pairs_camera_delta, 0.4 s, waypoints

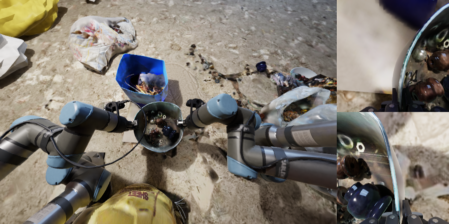R 79 84 603, -28 32 90, 96 13 25, 8. L -174 86 592, 32 25 91, 92 -29 -25, 9. Camera 761, 0 -34 -94

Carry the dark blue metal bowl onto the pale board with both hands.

R: position x=-98 y=+41 z=+0 rotation rx=+0.1 ry=+7.2 rz=+20.4 grip=-8 | L: position x=-78 y=-47 z=+32 rotation rx=-0.6 ry=+7.8 rz=+20.4 grip=-9
